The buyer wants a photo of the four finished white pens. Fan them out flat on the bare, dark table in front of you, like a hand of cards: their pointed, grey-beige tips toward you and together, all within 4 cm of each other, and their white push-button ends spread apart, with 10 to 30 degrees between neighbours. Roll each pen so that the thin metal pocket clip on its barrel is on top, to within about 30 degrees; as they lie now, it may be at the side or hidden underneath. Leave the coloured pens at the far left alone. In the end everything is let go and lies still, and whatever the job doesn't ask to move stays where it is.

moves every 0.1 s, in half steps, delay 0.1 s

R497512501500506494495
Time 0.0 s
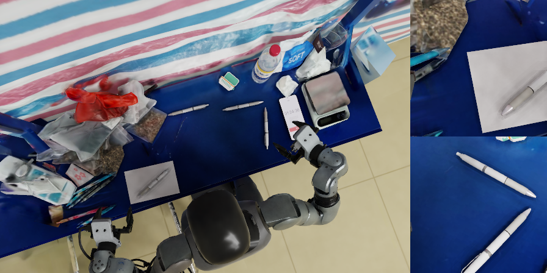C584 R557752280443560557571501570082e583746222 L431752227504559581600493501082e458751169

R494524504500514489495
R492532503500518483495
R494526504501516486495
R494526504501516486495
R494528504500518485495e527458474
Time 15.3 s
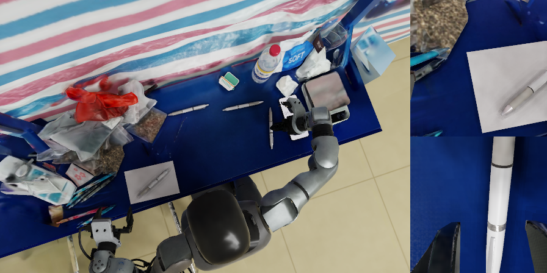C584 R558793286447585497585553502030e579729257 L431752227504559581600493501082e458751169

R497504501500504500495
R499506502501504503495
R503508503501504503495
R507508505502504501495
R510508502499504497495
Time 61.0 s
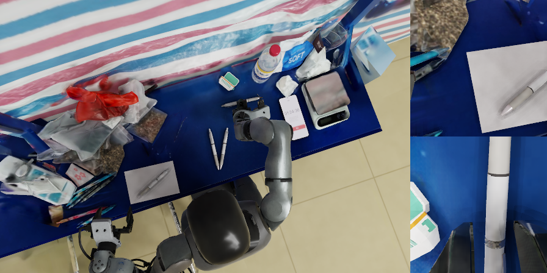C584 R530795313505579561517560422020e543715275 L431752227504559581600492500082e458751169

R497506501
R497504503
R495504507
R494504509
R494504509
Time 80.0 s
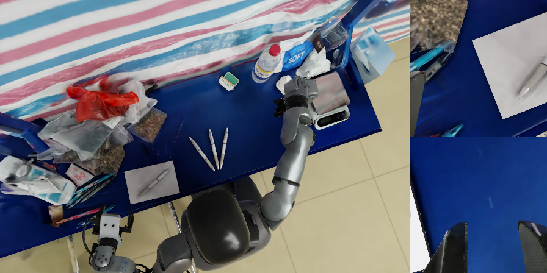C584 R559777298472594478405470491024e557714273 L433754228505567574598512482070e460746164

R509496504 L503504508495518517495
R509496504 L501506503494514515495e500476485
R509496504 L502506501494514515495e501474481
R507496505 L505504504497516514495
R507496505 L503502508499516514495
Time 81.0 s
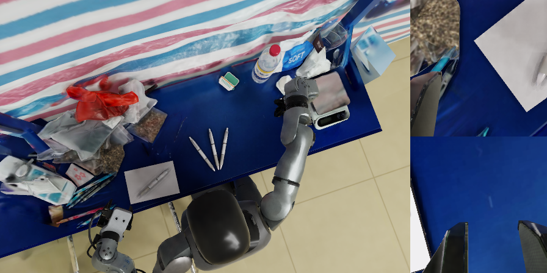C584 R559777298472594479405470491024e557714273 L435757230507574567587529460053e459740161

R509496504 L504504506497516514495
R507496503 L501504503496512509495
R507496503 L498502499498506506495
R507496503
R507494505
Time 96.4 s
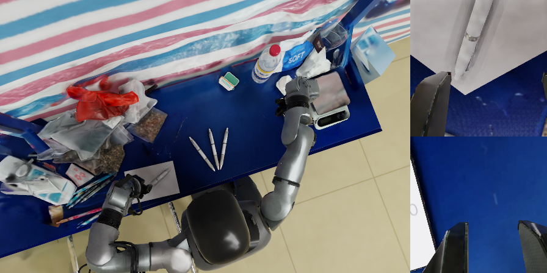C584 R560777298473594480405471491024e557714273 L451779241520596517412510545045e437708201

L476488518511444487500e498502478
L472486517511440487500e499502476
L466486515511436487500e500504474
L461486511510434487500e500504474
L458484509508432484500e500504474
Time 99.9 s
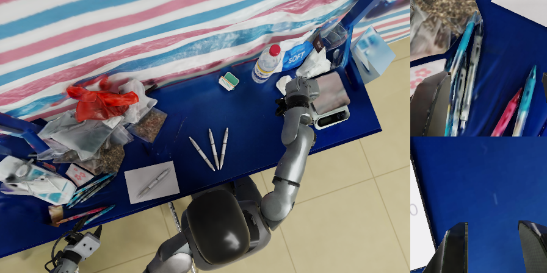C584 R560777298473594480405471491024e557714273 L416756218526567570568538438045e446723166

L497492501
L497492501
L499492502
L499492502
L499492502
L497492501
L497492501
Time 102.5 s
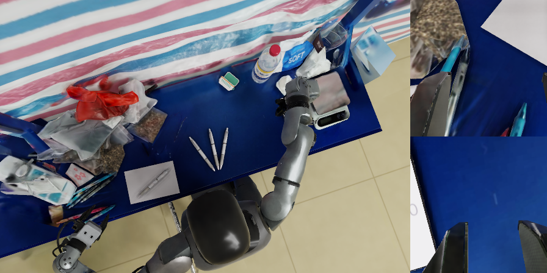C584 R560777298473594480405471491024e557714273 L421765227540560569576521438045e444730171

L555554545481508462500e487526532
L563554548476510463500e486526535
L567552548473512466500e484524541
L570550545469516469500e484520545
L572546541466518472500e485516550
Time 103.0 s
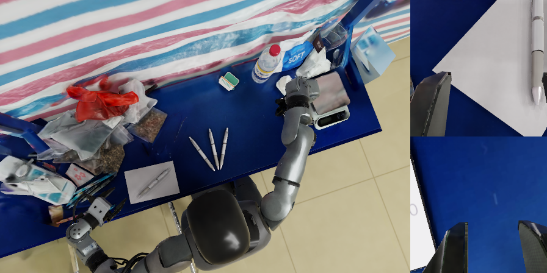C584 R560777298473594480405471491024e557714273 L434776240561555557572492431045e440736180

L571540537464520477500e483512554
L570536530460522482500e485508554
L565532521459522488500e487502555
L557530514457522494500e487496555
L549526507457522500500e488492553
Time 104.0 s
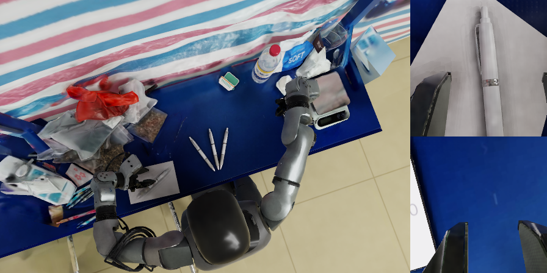C584 R560777298473594480405471491024e557714273 L455786251572570504551451429045e435735204

L494504487472506521500e496476531
L490502487475504520500e497476525
L485500490479502520500e498478521
L484498492483502517500e500482517
L490498492488502515500e500486511
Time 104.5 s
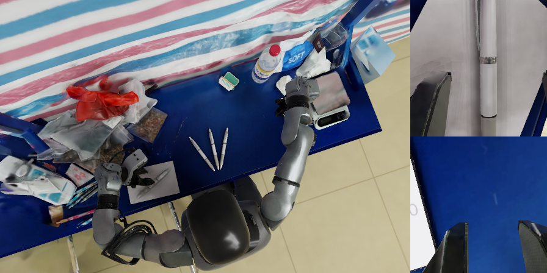C584 R560777298473594480405471491024e557714273 L453787249560579488556447436045e435731210

L493496495492500510500e500490506
L496496499e499494502
L495496502
L497494503
L496494505
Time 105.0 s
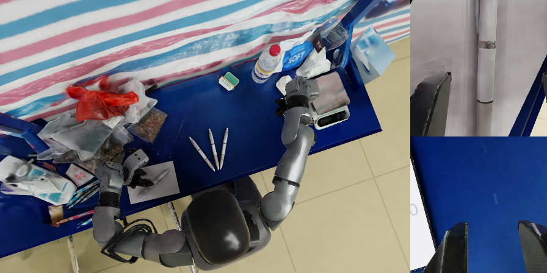C584 R560777298473594480405471491024e557714273 L453788248557580484558447438045e435731211

L496494505
L496494505
L498494506
L498494506
L498494506
L496494505
L496494505
L498494506
L496494505
L496494505
L502502501501500498495
L505508498498500495495
L508512497496500494495
L506512496496500494495
L506512496495500496495
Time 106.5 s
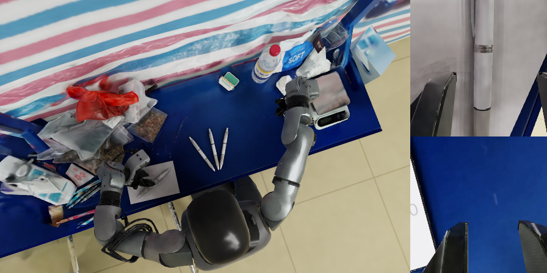C584 R560777298473594480405471491024e557714273 L454790247560578482555443439038e435732212

L506510496495500496495
L504508495497500497495
L501504496499498497495
L500506500500498500495e500490506
L499506504500500500495e499490508
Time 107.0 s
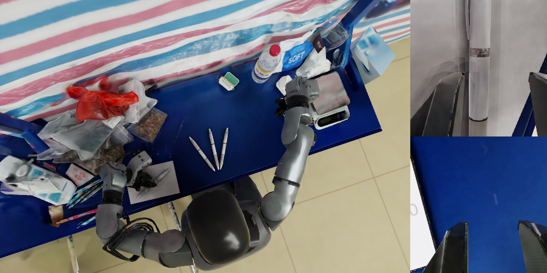C584 R560777298473594480405471491024e557714273 L456793246561577479554441441030e436733213

L499506504501500498495
L497508501501498498495
L499506504503498499495
L499504504502498501495
L499504504
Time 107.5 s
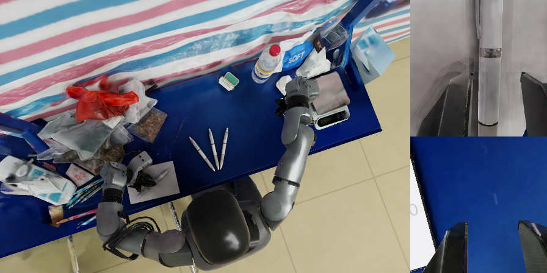C584 R560777298473594480405471491024e557714273 L456795246561576479554440441021e436733214

L499502504
L502502501
L503500499
L503500497
L503498497
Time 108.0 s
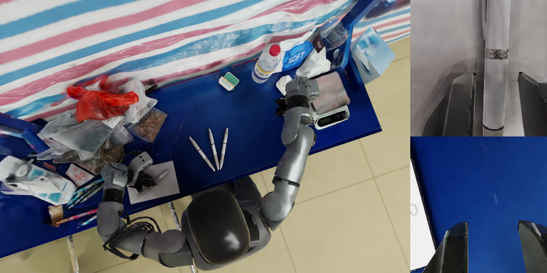C584 R560777298473594480405471491024e557714273 L456796245561577480555441441020e436734214

L503498497e497488501
L503500499e497488503
L503502497
L503502499
hold
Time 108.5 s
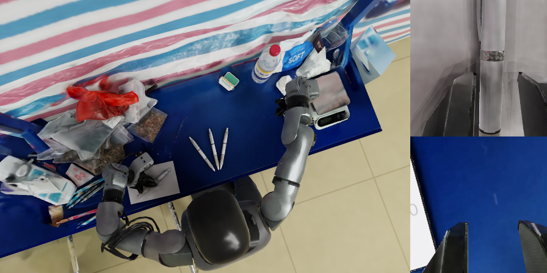C584 R560777298473594480405471491024e557714273 L456796245561577480555441441020e436733214

hold
hold
hold
L498502499501500498495
L497504501501500498495
L496506505500500500495
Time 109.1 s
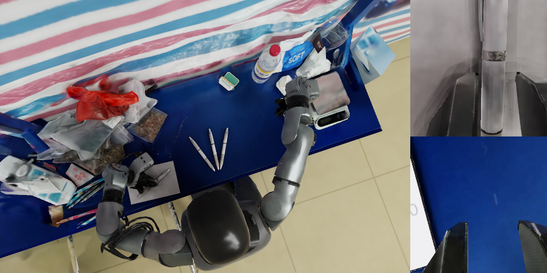C584 R560777298473594480405471491024e557714273 L457797245561576480554441440016e436733214

L497504503498500499495
L497504503499500502495
L497502501500500500495
L497500501499500502495
L497500501499500502495
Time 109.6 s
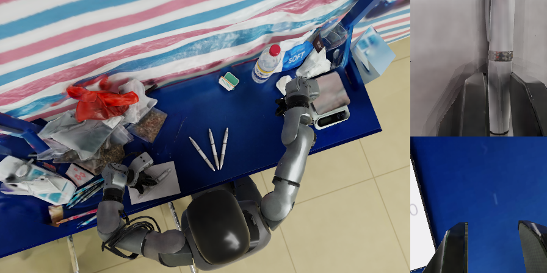C584 R560777298473594480405471491024e557714273 L456797245562576480554440441010e436733214

L497488501499500502495
L497476501501500503508
L497466501
L499470504
L502480507
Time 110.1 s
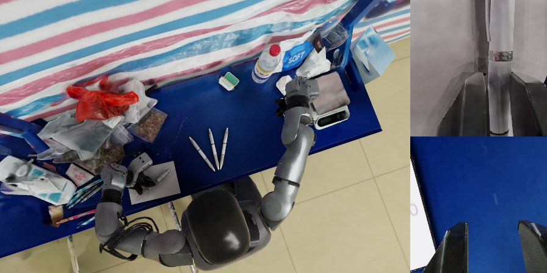C584 R560777298473594480405471491024e557714273 L456794244561577480555441441011e435731213

L502488507
L499490508
L499492508
L499492508
L499492508
L499492508
L499492508
L498494506
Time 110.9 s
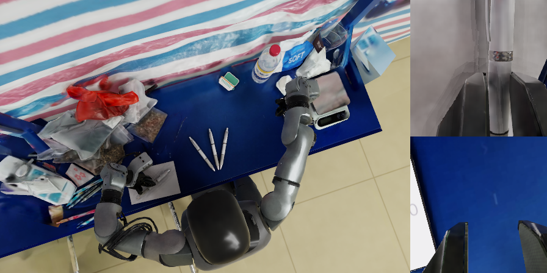C584 R560777298473594480405471491024e557714273 L456793245561577480555441441011e435730213

L499496502
hold
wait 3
L509496510503486497500
L519492516506472496500
L519494512504476495500
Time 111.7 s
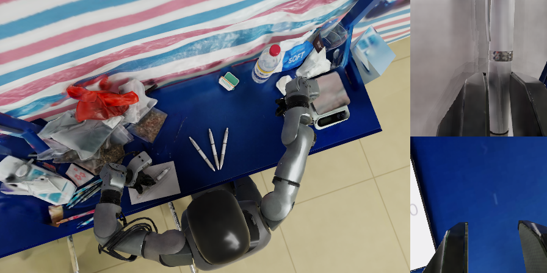C584 R560777298473594480405471491024e557714273 L457792247563577486559442444011e435730212

L521492513506474496500
L521492517508468497500
L529488518509460495500
L532486521511460494500
L525490514509474495500
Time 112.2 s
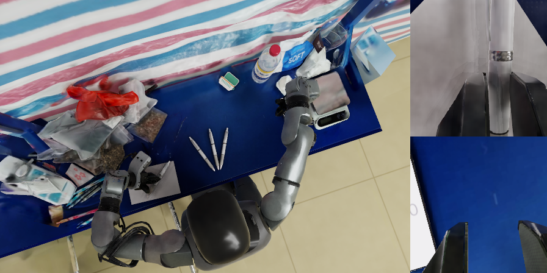C584 R560777298473594480405471491024e557714273 L460790250565576507571444458011e434729207

L524490516509474495500
L523490518510468496500
L528486517512462496500
L531484521515460495500
L532484523515460495500
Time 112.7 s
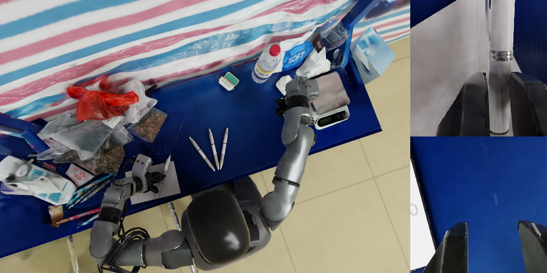C584 R560777298473594480405471491024e557714273 L464789252561574528579445473011e433728200

L532484523514458497500
L530484523513458499500
L531484521513458499500
L529486520511458500500
L527488519510456502500
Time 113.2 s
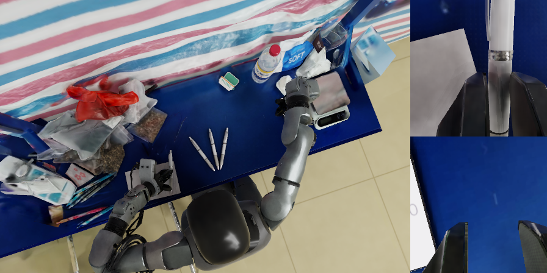C584 R560777298473594480405471491024e557714273 L469786255548571552585447494011e434728195

L526490517508456501500
L527492513506458500500
L524496510504458501500
L523500507500456504500
L522502504499456504500
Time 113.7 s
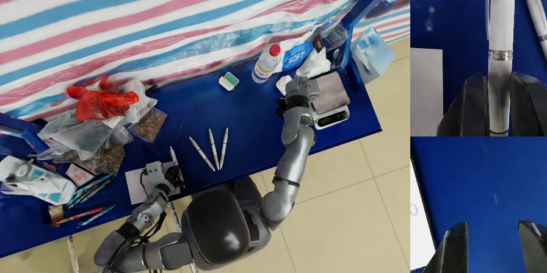C584 R560777298473594480405471491024e557714273 L474785258526570566584449521011e436736194

L518504503494458504500
L509504499495474502500
L510506496493476502500e529548498
L510508496491474501500e534552501
L513506499494476498500
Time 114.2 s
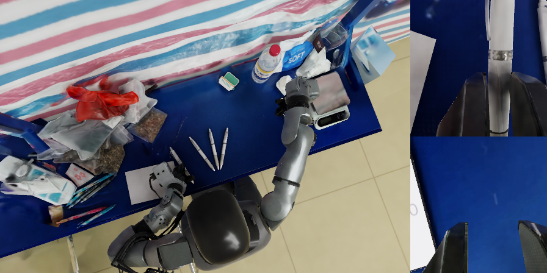C584 R560777298473594480405471491024e557714273 L478786258509574567576452543011e442748196

L505508498493478502500
L506512496490478498500
L511512494489478496500
L507510494491482496500
L509510495493484497500
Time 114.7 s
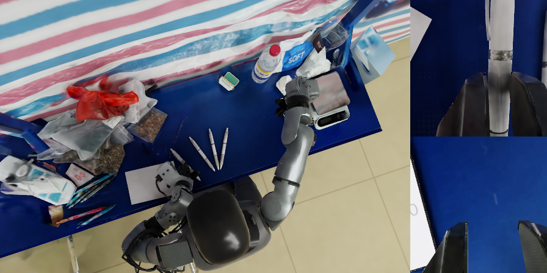C584 R560777298473594480405471491024e557714273 L479788258500578562567454558011e448756198

L509510495493486495500
L509508495493488495500
L507508494493490495500
L509508495493490495500
L510506496496490494500
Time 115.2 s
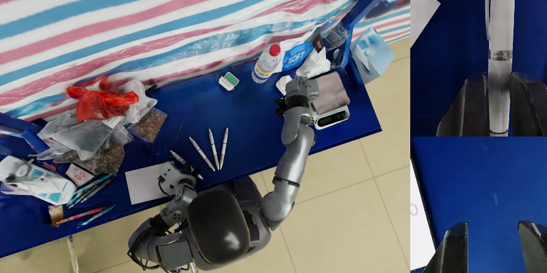C584 R560777298473594480405471491024e557714273 L480790257496582557561456566011e452759200

L508504497497492497500
L506504496497492497500
L509506495496492494500
L510506497496490494500
L509508495494490493500
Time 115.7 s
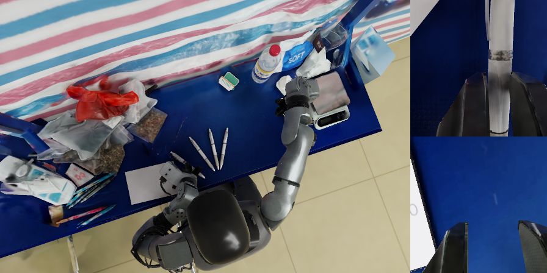C584 R560777298473594480405471491024e557714273 L481791257495584555555457571011e454761201

L509508495494490493500
L509508495494490493500
L511508494494492493500
L509506493498494495500
L507504494
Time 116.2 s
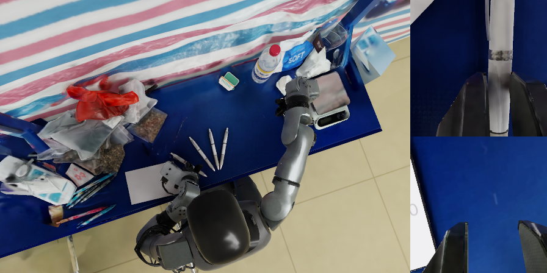C584 R560777298473594480405471491024e557714273 L481792256494586551549458577011e457762201

L507502494
L508500497
L508500497
L508500497
L508500497
L508500497
L508500497
L508500497
L506500496
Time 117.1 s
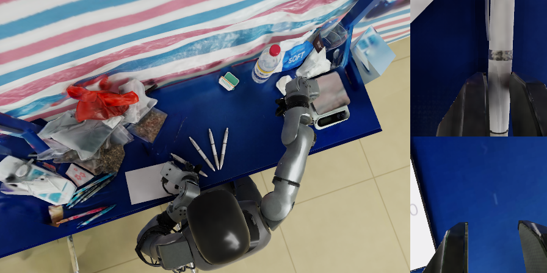C584 R560777298473594480405471491024e557714273 L482793256494586551548457577011e457763201

L506500496
L503498497
L503498499
hold
hold
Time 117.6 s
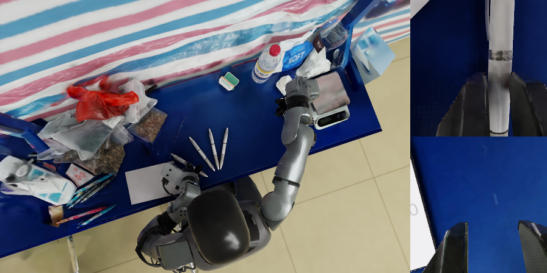C584 R560777298473594480405471491024e557714273 L482793256494586551548457577011e457763201

hold
L505504498
L507508498
L504508500
L503510499
L503510499
L504510500
L504508500
